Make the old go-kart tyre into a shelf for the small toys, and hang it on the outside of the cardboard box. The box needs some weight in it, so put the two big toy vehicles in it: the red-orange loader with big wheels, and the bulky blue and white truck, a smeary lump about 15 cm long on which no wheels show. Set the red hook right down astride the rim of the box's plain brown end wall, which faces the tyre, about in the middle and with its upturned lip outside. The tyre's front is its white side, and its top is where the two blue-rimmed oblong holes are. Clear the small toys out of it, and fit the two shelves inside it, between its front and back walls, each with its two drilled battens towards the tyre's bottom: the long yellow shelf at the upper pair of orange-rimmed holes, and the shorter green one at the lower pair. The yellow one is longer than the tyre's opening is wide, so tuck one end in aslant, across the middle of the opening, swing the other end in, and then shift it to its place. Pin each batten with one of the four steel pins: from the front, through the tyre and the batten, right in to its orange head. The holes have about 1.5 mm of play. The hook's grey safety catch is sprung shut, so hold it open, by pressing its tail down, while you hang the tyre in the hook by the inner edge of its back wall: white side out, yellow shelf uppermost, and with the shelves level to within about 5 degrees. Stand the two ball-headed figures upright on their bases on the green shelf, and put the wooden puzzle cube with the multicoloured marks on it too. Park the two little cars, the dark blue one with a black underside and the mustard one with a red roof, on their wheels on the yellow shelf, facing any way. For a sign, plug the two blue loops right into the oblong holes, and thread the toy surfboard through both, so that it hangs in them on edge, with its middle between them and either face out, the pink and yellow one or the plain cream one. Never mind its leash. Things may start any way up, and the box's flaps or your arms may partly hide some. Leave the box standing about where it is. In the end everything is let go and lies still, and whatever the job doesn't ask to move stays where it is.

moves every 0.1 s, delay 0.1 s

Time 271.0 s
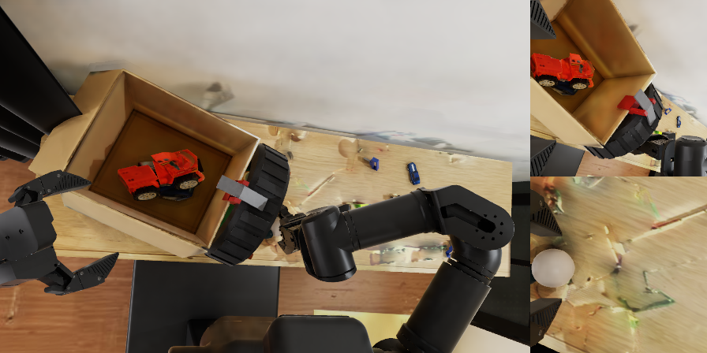C573 R583750233500600501530501405075e637637241 L486658244559577523537500407108e427636156

R502502501501500500460
R500500500500500500460
R500500499500500500460
R500500499500500500460
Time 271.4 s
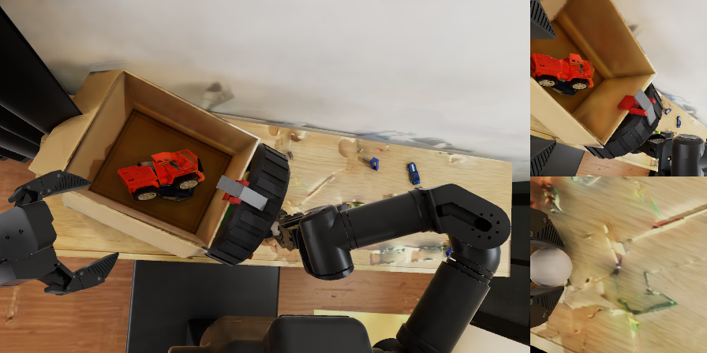C573 R583751233500600501530501405047e636636241 L486658244559577523537500407108e427636156

R500500499500500500460
R500500499500500500460
R501485496
R502471493
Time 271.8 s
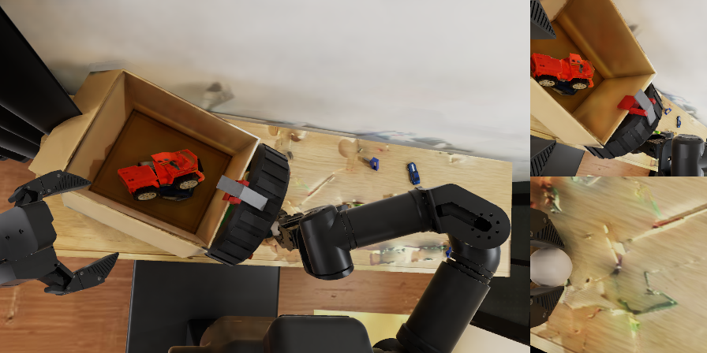C573 R583750232500600501530501405047e637635241 L486658244559577523537500407108e427636156

R502463495
R502463494
R500478498
R499492502e501490496
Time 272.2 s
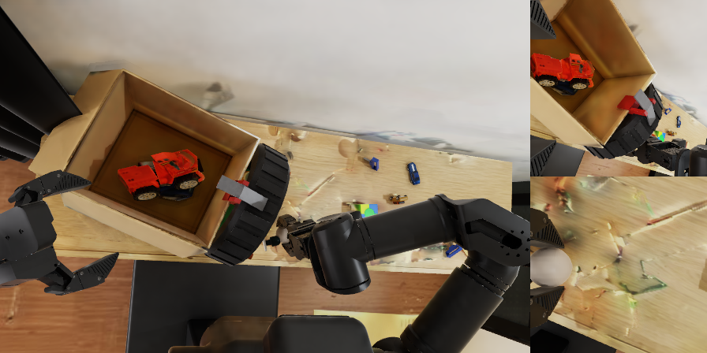C573 R584738229500600501530501405047e639627238 L486658244559577523537500407108e427636156

Re500495498
hold
hold
hold
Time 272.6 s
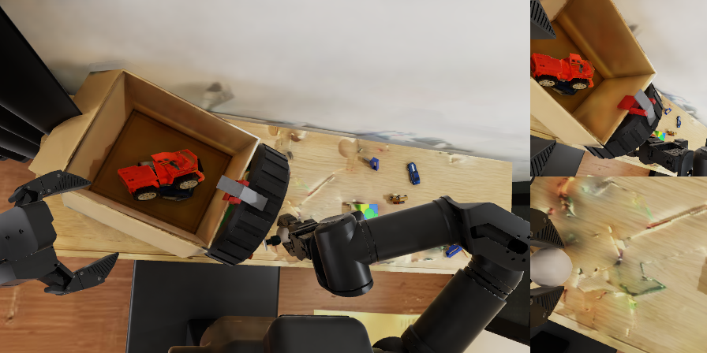C573 R584737230500600502530502405047e639625237 L486658244559577523537500407108e427636156

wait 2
R500500499498504500490
R500500499496507500490
R500500501495512501490
R500500500493516501490
R500500502491521500490
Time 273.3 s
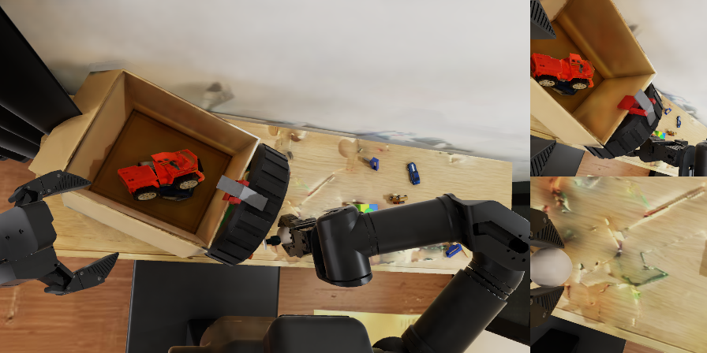C573 R584736229499600495518496402047e640626236 L486658244559577523537500407108e427636156

R499500502489525500490e506502498
R499500503489526501490
R501499504489526501490
R501499503489526501490
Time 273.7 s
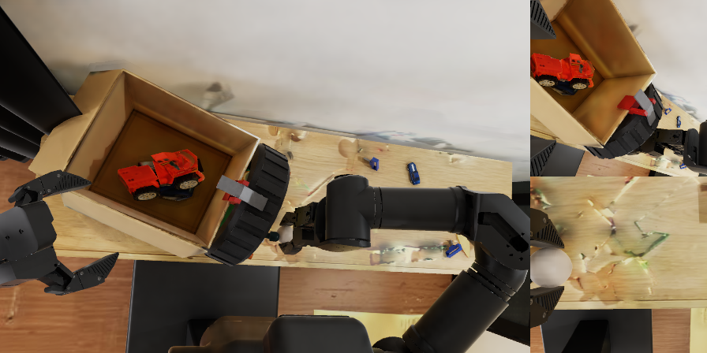C573 R583736228495598482489482402047e643627236 L486658244559577523537500407108e427636156

R500500503489526501490
R500500503488525501490
R501499503488526501490
R501499503487527501490
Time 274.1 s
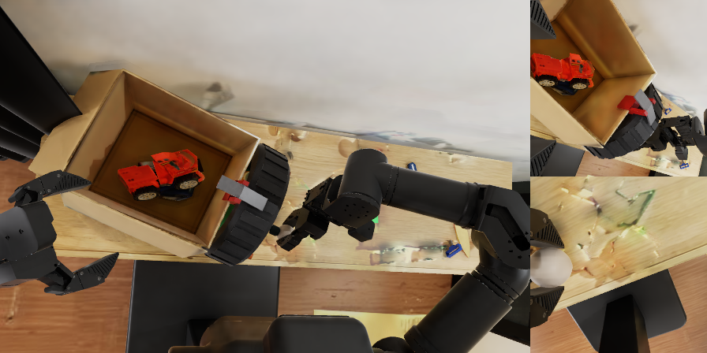C573 R583735229485594469456465417047e648629234 L486658244559577523537500407108e427636156

R501500504487527501490
R501500504487527502490e520514491
R502499503487527502490e523515488
R501499502486528502490
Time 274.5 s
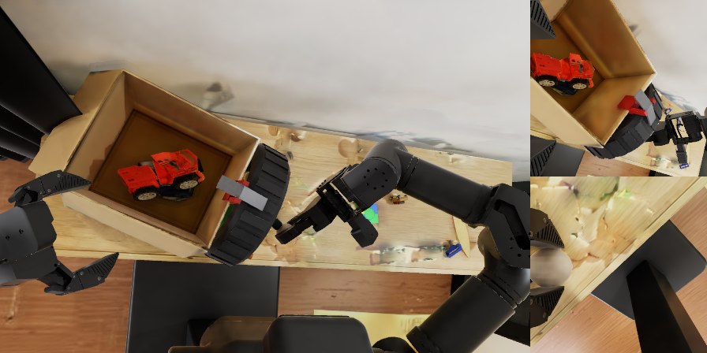C573 R582734229466585460428449453047e655633231 L486658244559577523537500407108e427636156

R500499502486528503490
R501499503486527503490
R501498504486527503490
R501497504486527503490
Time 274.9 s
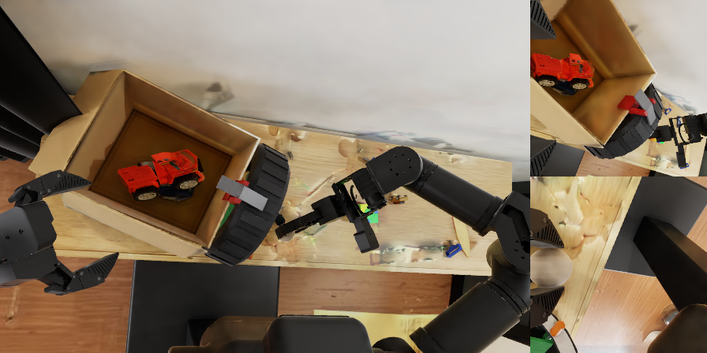C573 R581733230446575461420440495047e664637225 L486658244559577523537500407108e427636156

R500496503485526503490
R499493504484524503490
R498492505483523503490e517511480
R496487509480517503490e506509495
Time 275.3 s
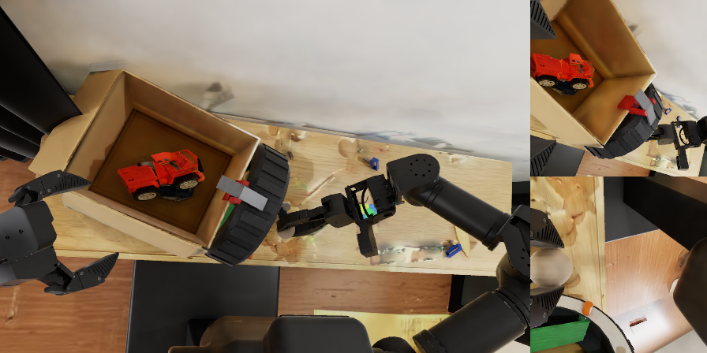C573 R580731232431565467427440533047e670639218 L486658244559577523537500407108e427636156

R493482510477513503490
R494485511477510504490
R497489507476509505490
R499493507477508507490
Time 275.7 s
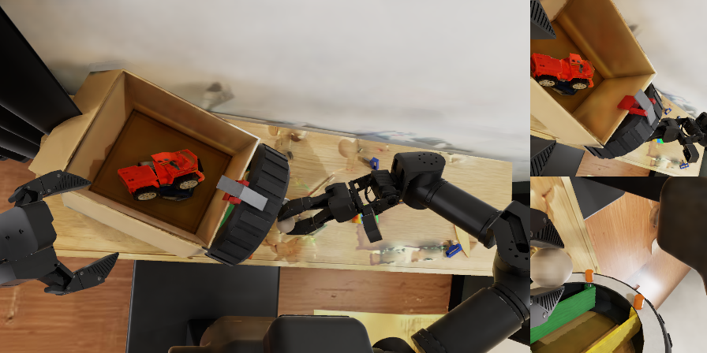C573 R577722237420548464443454568047e669642220 L486658244559577523537500407108e427636156

R500493506479508509490e496526507
R499492507480509510490e501526501
R497488509481509510490
R497489509484507508490
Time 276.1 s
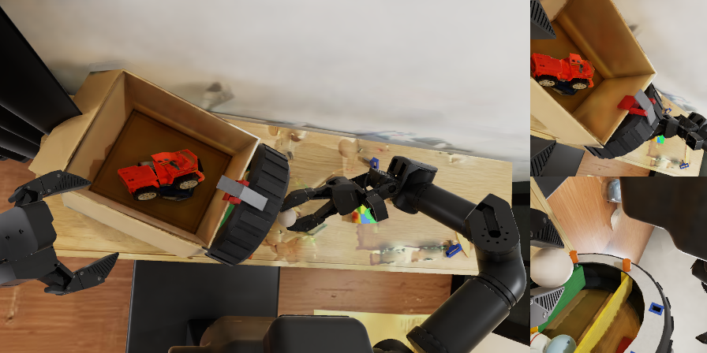C573 R576718240411527463456469584047e667649224 L486658244559577523537500407108e427636156

R498491507486506506490e506514494
R499495503492503504490e508510492
R499497501498501502490
hold
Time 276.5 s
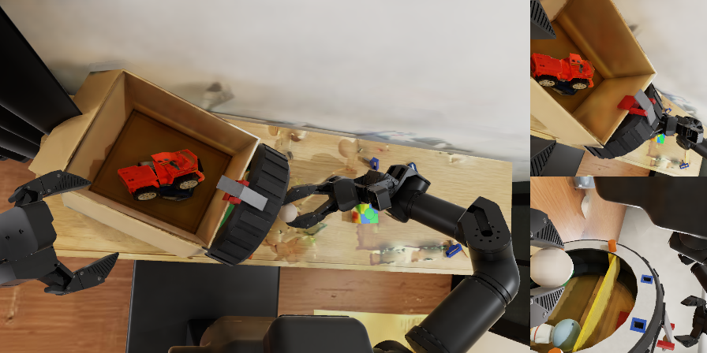C573 R575714243407513467465482592047e668654223 L486658244559577523537500407108e427636156

hold
hold
R499497503498501502490
R499494505496502503490
R499496502497502502490
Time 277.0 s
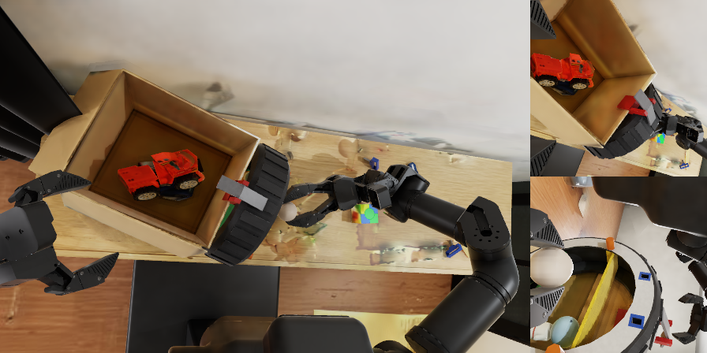C573 R575713244406511467466482592047e668655223 L486658244559577523537500407108e427636156

R499498500498501501490
hold
Re503502496
Re503502496
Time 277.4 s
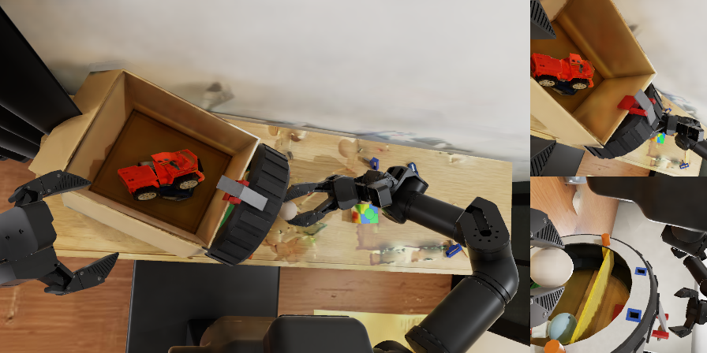C573 R574712244406509468467484593047e668655223 L486658244559577523537500407108e427636156

hold
hold
hold
R491499497500500499490
R482498494
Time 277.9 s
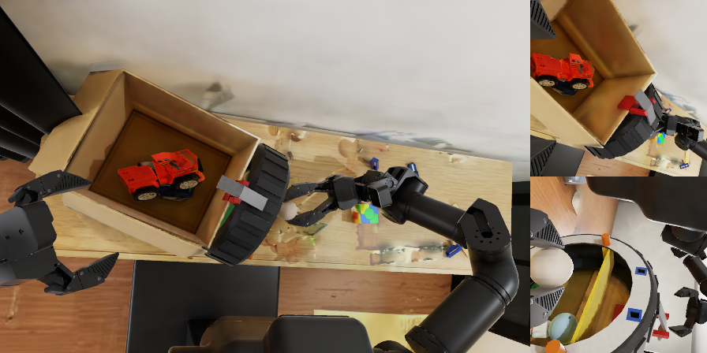C573 R574712244405509469468485593047e668655222 L486658244559577523537500407108e427636156

R478497493500500499490
R477497492
R477497492
R477497492e498501502
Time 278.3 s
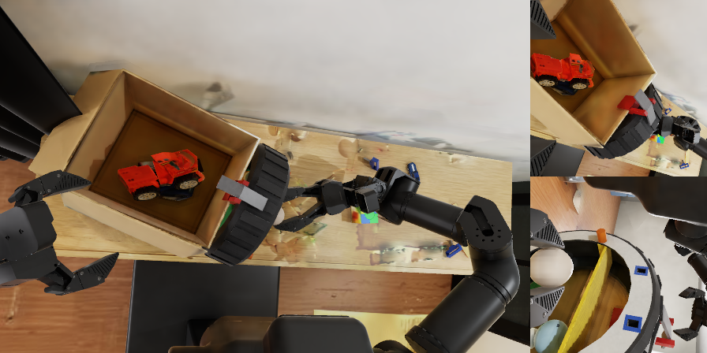C573 R566712242405510469468486594047e667654223 L486658244559577523537500407108e427636156

R477498493e499502501
R477497493
R477498492
R477498491
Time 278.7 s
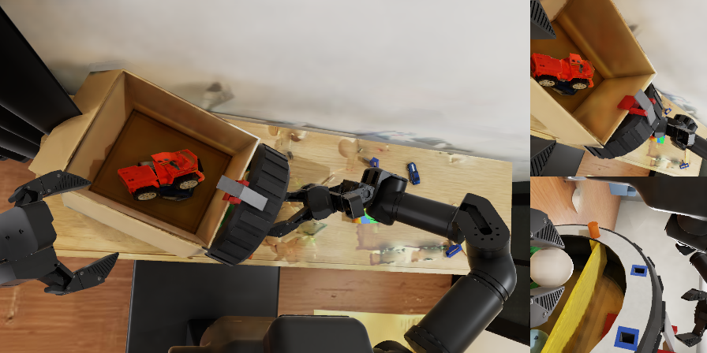C573 R556711238405510469468485594047e665654225 L486658244559577523537500407108e427636156

R477498492
R478498492
R486499494e499503501
R489499495e500504500
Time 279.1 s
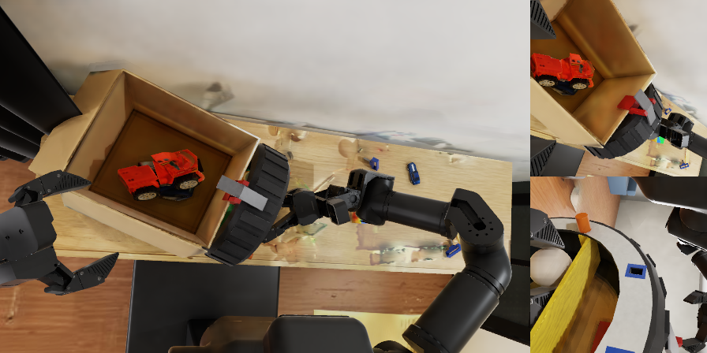C573 R547711235406510469468485593047e662655228 L486658244559577523537500407108e427636156

R489499497
R488499496
R492500497
R494500498
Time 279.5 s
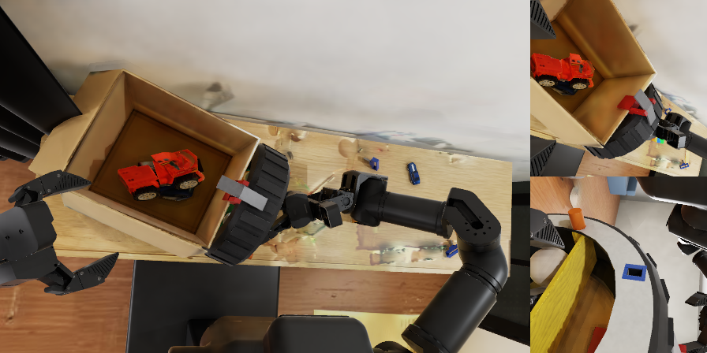C573 R543711234405510469468485594047e661656229 L486658244559577523537500407108e427636156

R494501498
R494501498
R495501498
R497501499
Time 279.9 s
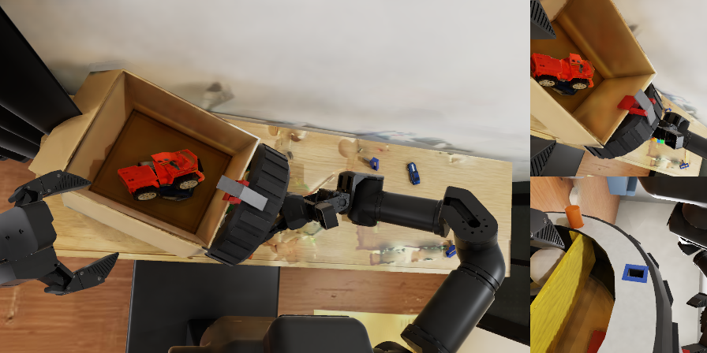C573 R541711233406510469468485593047e660656230 L486658244559577523537500407108e427636156

R497502499
R496503499
R497503500
R499502500
